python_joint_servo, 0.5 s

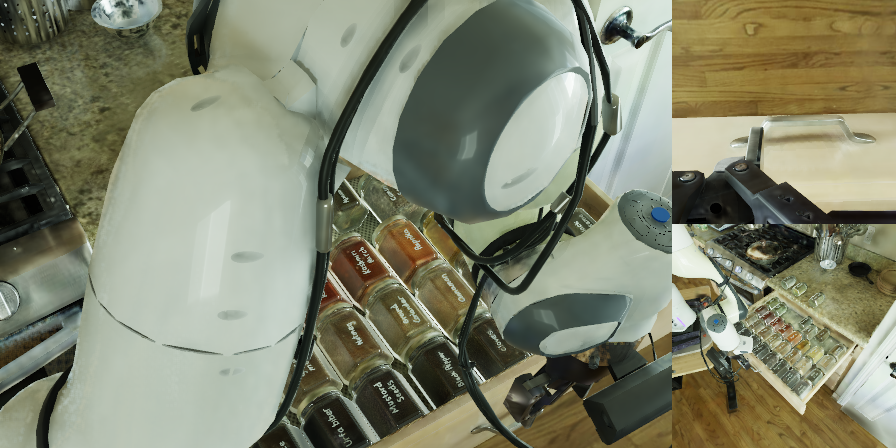R joints -42 23 -8 -140 26 160 -103, 288 -366 -21, 5 6 -100, -49 87 3, 78. Camera -213 -115 852, 67 -1 -74, -1 -100 0
arm.servo_j([-0.737, 0.403, -0.139, -2.450, 0.452, 2.797, -1.801])
arm.gripper.move(0.078)

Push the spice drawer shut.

arm.servo_j([-0.795, 0.437, -0.082, -2.444, 0.509, 2.861, -1.884])
